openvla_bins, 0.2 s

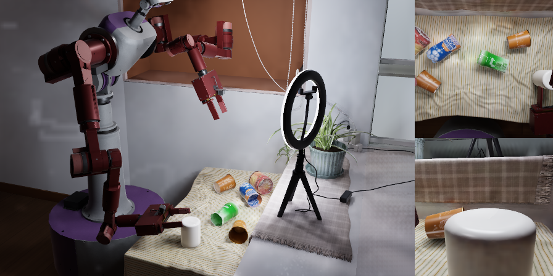R -90 293 1669, 95 -11 -30, -24 34 -91, 92. L 48 -98 1757, 40 90 17, -33 32 -89, 92. Camera 957, 0 -94 -34

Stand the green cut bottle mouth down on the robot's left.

122 121 127 128 128 128 255 128 128 128 128 128 128 255
